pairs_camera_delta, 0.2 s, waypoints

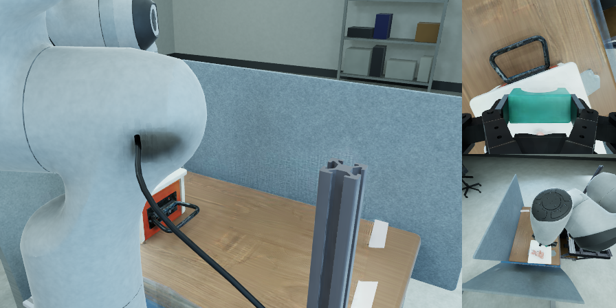R -159 16 770, 6 94 33, -79 25 -57, 57. Camera 463, 0 -92 -39

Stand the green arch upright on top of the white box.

position x=-7 y=-2 z=+2 rotation rx=-0.4 ry=-0.8 rz=+0.0 grip=-40
